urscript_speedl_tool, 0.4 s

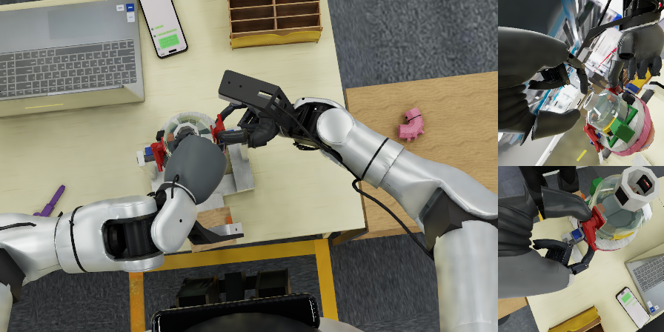R -46 1014 275, -83 38 -42, -3 71 70, 41, tips 69 91 122, 72 135 146, 46 91 76, 21 106 83, 1 113 79. L -92 948 199, -38 77 51, -66 16 -73, 28, tips 59 -108 101, 56 -136 124, 32 -104 59, 13 -114 66, -8 -116 61. Camera 1233, 0 98 20, 100 0 0

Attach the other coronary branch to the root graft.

speedl(in_tool([-0.004, -0.005, 0.002, -0.07, 0.08, 0.04]), a=5) # right
rq_move(255) # right
set_thumb([0.000, 0.000, 0.000]) # right
set_index([0.000, 0.000, 0.000]) # right
set_middle([0.000, 0.000, 0.000]) # right
set_ring([0.000, 0.000, 0.000]) # right
set_little([0.000, 0.000, 0.000]) # right
speedl(in_tool([0.000, 0.000, 0.000, 0.00, 0.00, 0.00]), a=5) # left
rq_move(179) # left
set_thumb([0.000, 0.000, 0.000]) # left
set_index([0.000, 0.000, 0.000]) # left
set_middle([0.000, 0.000, 0.000]) # left
set_ring([0.000, 0.000, 0.000]) # left
set_little([0.000, 0.000, 0.000]) # left
